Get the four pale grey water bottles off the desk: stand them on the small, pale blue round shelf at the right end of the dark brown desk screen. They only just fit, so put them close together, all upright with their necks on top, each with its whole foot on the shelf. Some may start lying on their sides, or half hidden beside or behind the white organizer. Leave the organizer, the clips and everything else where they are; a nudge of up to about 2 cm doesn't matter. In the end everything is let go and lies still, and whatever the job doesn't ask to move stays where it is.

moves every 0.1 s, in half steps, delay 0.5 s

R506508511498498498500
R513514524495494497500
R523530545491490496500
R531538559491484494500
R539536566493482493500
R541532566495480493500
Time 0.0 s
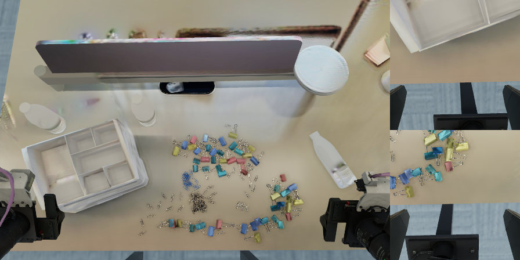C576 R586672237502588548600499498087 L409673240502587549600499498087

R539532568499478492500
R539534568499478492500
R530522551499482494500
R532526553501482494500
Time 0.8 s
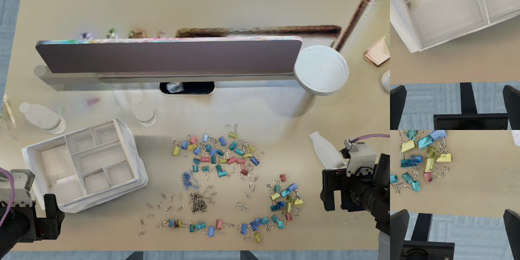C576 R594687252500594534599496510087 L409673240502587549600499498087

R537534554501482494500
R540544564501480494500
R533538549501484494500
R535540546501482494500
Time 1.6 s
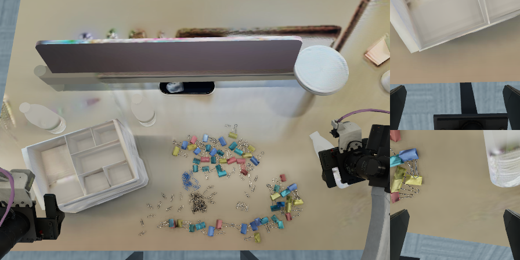C576 R604703268499597525596494527087 L409673240502587549600499498087

R534530538503486493500
R534530538505486493500
R531530533503488493500
R527524527501490494500
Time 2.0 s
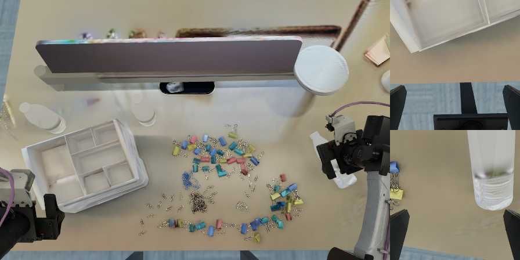C576 R608712274499598522593493535087 L409673240502587549600499498087

R525518526503492495500
R520508519503494495500
R519506515504494497500
R519506517504494497500
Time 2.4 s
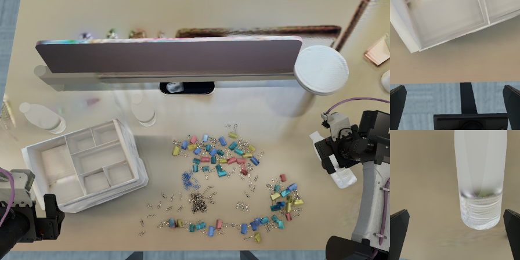C576 R612719279499598520591493541087 L409673240502587549600499498087

R519510517504494497500
R517514517504496497500
R517516515502496498500
R517512515
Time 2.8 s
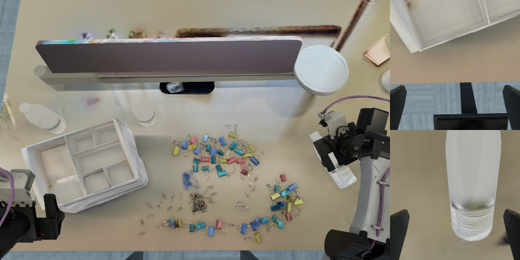C576 R614723281500598519589492544087 L409673240502587549600499498087

R514508512
R514502510
R514498508
R512498508
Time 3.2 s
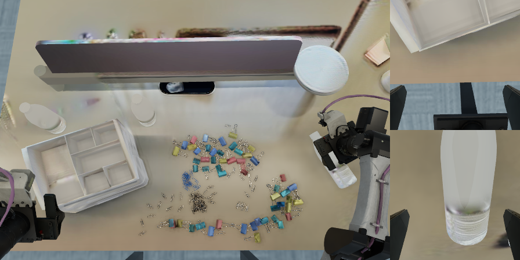C576 R615724282500598519588491546087 L409673240502587549600499498087

R512498508
R509498506
R507500505
hold
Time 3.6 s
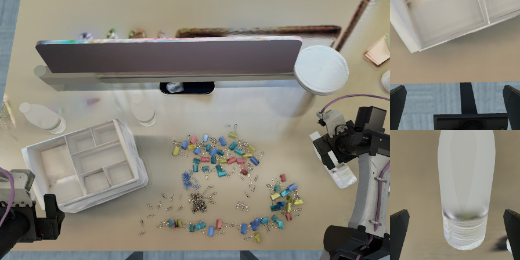C576 R615726283500598518588491547087 L409673240502587549600499498087

hold
hold
hold
hold
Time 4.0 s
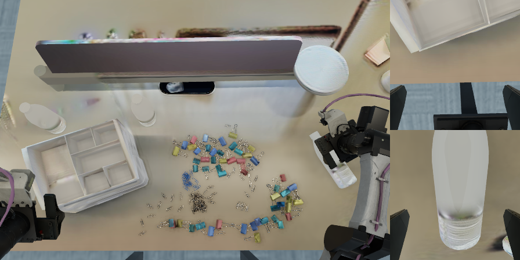C576 R616725284501598520588490547087 L409673240502587549600499498087

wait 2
R503506495
R508514490
R520538474
R524548457
R521522458
R512500475506498499500
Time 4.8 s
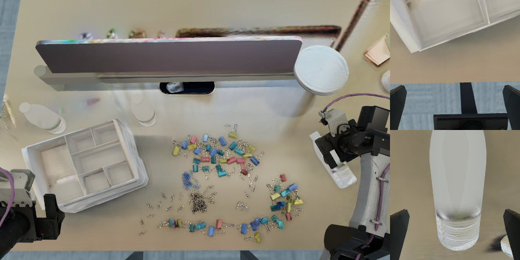C576 R617725284501598520588490547087 L409673240502587549600499498087

R503488495512496498500
R495492497510496498500
R493496493506498499500
R495492493
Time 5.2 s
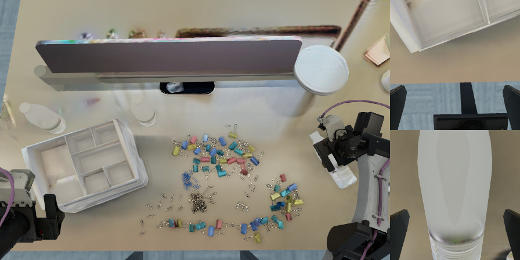C576 R621738281500599516588492547087 L409673240502587549600499498087

R495486497506498501500
R497486496506498501500
R495490497
R495492497
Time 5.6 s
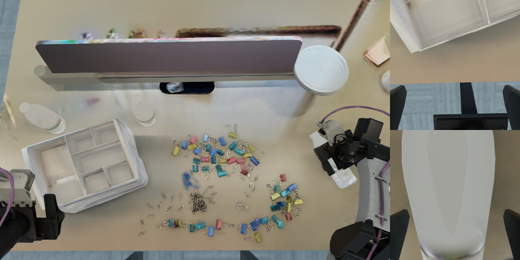C576 R623743279501598517588491547087 L409673240502587549600499498087

R493494497
R493492495
R493492493
R493488493
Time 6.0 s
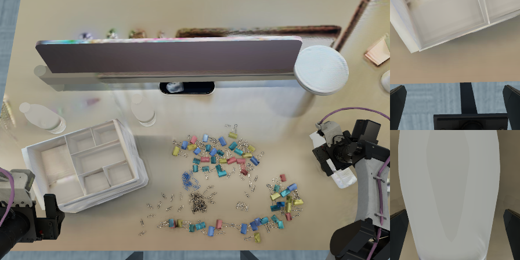C576 R623745280501598518587490548087 L409673240502587549600499498087

R493486495
R493486495
R493486495
R493484497
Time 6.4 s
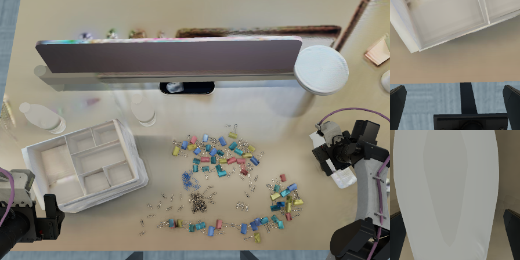C576 R623747280501598519587490548087 L409673240502587549600499498087

R496484499
R498482500
R498484502
R500490502
hold
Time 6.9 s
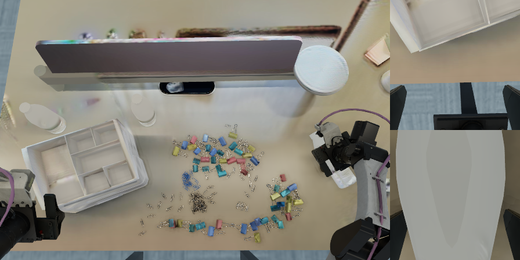C576 R623747279501598518587490548087 L409673240502587549600499498087

hold
hold
hold
hold
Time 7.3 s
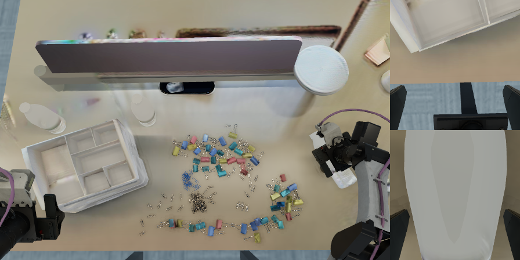C576 R622745279500598520587490548087 L409673240502587549600499498087

R500502500500500498460
R500502500500500498460
R500500500500500500470
R502500500500500498483
R502498500500500498483
R500500500500500498483
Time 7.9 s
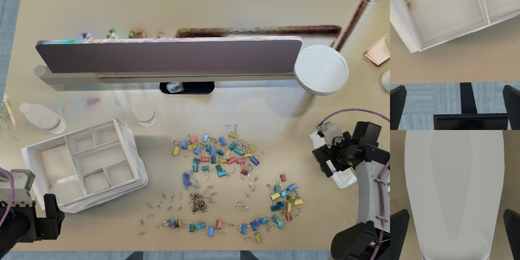C576 R622745279500598520587490548079 L409673240502587549600499498087

hold
hold
hold
hold
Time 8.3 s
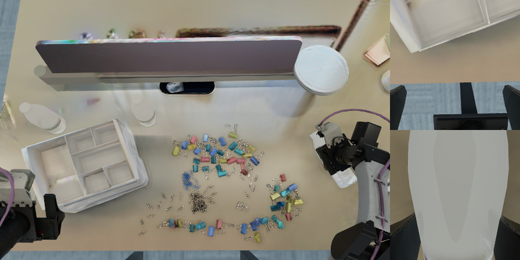C576 R622745279500598520587490548058 L409673240502587549600499498087

R502488500
R500476500
R500444502
R501410506
R499386527516504497490
R499378547528506497490
R481390550539510501490
R466392557548512505490
R448394561557514510490
R433402555556512516490
R428412550555512520490
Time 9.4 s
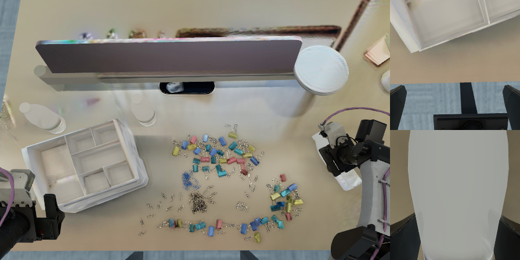C576 R622739277499599516587493548058 L409673240502587549600499498087

R430418548553512523490
R431418543553512523490
R433414543553510523490
R432408541553510523490
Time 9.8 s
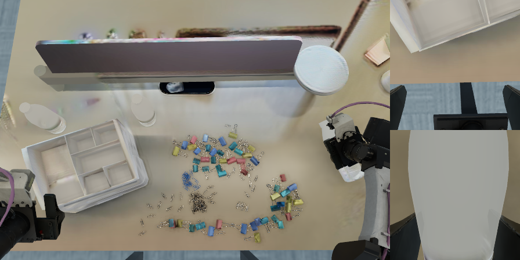C576 R621728284502594534589482541058 L409673240502587549600499498087

R434404541555508522490
R435402534555508524490
R436402530555506524490
R436402526553506525490
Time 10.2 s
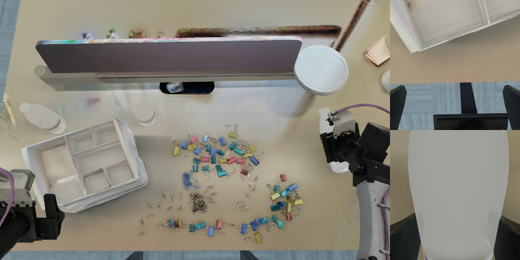C576 R612720293501579561593477528058 L409673240502587549600499498087

R437400524555504524490
R439400520555504524490
R442398515555504522490
R447398510553504523490
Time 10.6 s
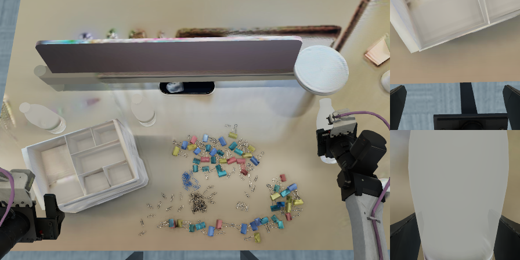C576 R604712299501560580596477516058 L409673240502587549600499498087

R450398507555506522490
R454396503555506522490
R457398498555506522490
R462400491553506523490
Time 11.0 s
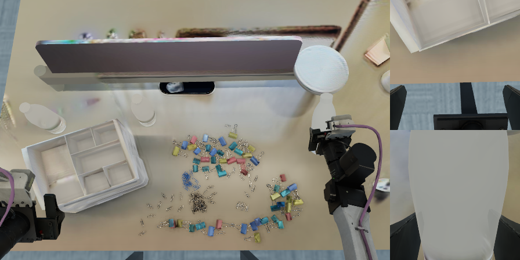C576 R596704303499535594598482508058 L409673240502587549600499498087

R465402486551506521490
R473412487542504519490
R482422489534504516490
R492434491525502512490
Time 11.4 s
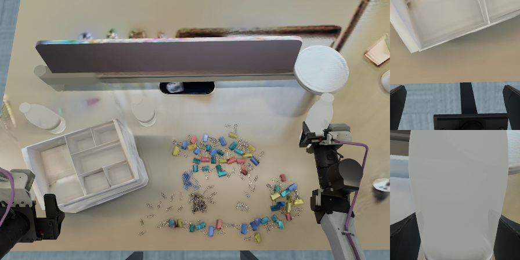C576 R588695304499509600599488502058 L409673240502587549600499498087

R495442495518502509490
R495444497515500505490
R494440499517500505490
R491440498517498505490
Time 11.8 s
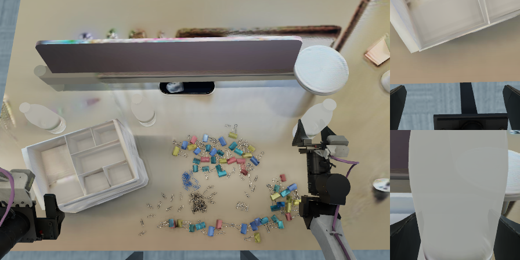C576 R583689303501489599600495498058 L409673240502587549600499498087

R491440498517498505490
R494444499515498503490
R496452499513498502490
R498464502510500500490
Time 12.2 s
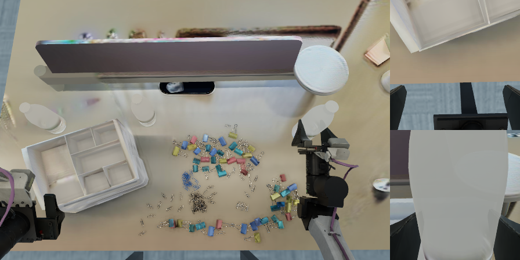C576 R583688303504486599600498496058 L409673240502587549600499498087

R499474504506500499490
R499482504
R501488504
R500496502
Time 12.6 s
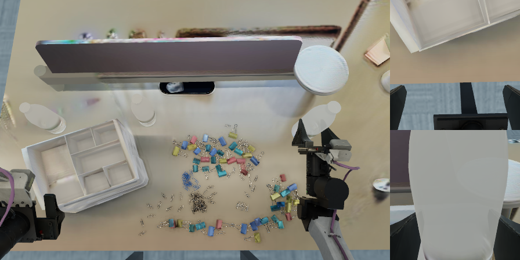C576 R582685302504483598600500496058 L409673240502587549600499498087

hold
hold
hold
hold
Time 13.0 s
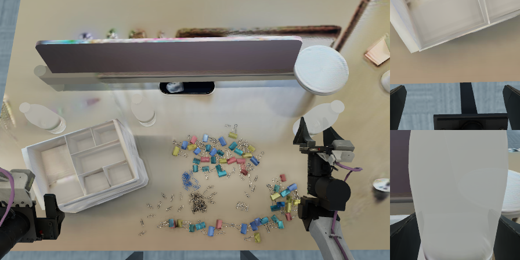C576 R582681302504479598600501496058 L409673240502587549600499498087

hold
hold
R510500512 L489502508
R519500523500502500490 L478506514498498502500
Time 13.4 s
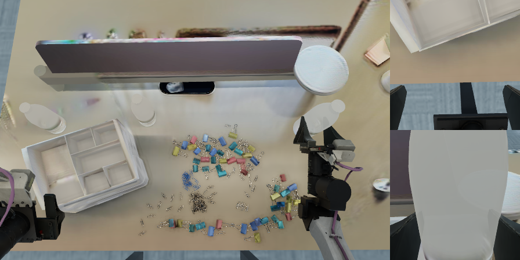C576 R582680303504479598600501496058 L409673240502587549600499498087

R533502545500504500490 L456512526497498505500
R547520565496506501490 L438512536497496507500
R556548573490508502490 L432506537501498508500
R563568578486508501490 L426502530502500510500
R562570580486508501490 L423496523504500509500
